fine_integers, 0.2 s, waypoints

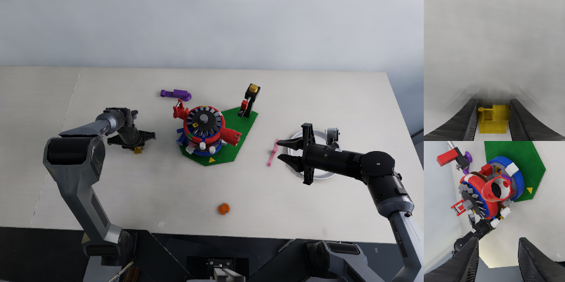R 255 -156 246, 41 71 -57, -67 -19 -71, 35. L 345 325 13, 0 2 -100, 20 -98 -2, 27. Camera -17 24 871, 42 2 -91, 5 -100 0
25506,-15558,24608,-18959,10774,-51,3520,34484,32489,1313,-31089,-3110,-39,2741

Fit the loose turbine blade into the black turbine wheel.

28441,-15047,26070,-19112,11756,147,3546,34591,32274,3676,-31159,-3363,-115,1608
